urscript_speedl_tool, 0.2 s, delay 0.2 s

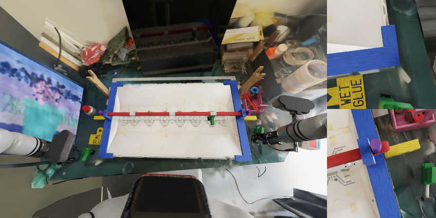R 371 608 74, -1 100 -1, 96 1 -27, 40. L -439 614 16, -2 100 -9, -17 -9 -98, 36. Camera 750, -6 94 35, 100 6 0

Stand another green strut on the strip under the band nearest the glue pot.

speedl(in_tool([-0.017, 0.062, 0.056, 0.00, 0.01, 0.08]), a=5) # right
rq_move(98) # right
speedl(in_tool([-0.011, 0.026, 0.003, 0.00, -0.01, -1.19]), a=5) # left
rq_move(116) # left
